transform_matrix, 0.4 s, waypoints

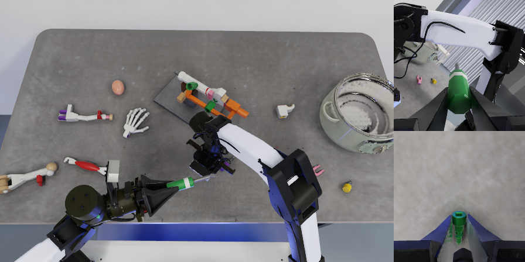R 301 -44 17, -14 10 -98, 61 79 0, 14. L 169 46 272, 30 -95 2, -69 -20 70, 22. Camera -1 4 928, 43 -2 -90, 0 -100 2
right matrix: -0.778 0.613 -0.138 0.301 0.604 0.790 0.105 -0.044 0.174 -0.002 -0.985 0.017; gripper: 0.014
left matrix: 0.663 -0.688 0.296 0.169 0.220 -0.199 -0.955 0.046 0.716 0.698 0.019 0.272; gripper: 0.022

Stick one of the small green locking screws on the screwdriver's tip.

right matrix: -0.778 0.613 -0.138 0.300 0.604 0.790 0.105 -0.061 0.173 -0.001 -0.985 0.052; gripper: 0.000
left matrix: 0.663 -0.688 0.296 0.169 0.220 -0.199 -0.955 0.046 0.716 0.698 0.020 0.272; gripper: 0.000
